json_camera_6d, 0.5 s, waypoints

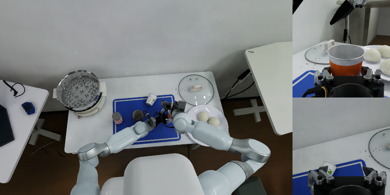R 153 20 1210, -12 -36 92, 97 14 19, 90. L 199 105 1303, 81 -34 48, 54 76 -36, 73. Camera 1313, -1 -42 -91
{"right": {"position": [0.153, 0.020, 1.210], "rotation": [0.197, -0.921, -0.338, 0.973, 0.140, 0.185], "gripper": 0.090}, "left": {"position": [0.199, 0.105, 1.303], "rotation": [0.239, -0.548, -0.802, 0.535, 0.763, -0.362], "gripper": 0.073}}

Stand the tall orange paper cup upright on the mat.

{"right": {"position": [0.147, 0.009, 1.220], "rotation": [0.244, -0.915, -0.323, 0.965, 0.195, 0.175], "gripper": 0.089}, "left": {"position": [0.198, 0.108, 1.307], "rotation": [0.248, -0.551, -0.797, 0.534, 0.764, -0.362], "gripper": 0.059}}
